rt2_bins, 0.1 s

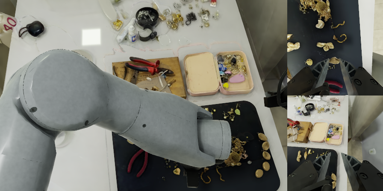R 406 -394 134, 56 7 -83, 12 -99 -1, 28. L 244 -137 49, 1 -2 -100, -99 14 -1, 28. Camera 99 -6 830, 43 -4 -90, -8 -100 0

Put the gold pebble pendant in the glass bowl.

0 128 128 128 128 128 128 169 137 136 129 126 126 137 186
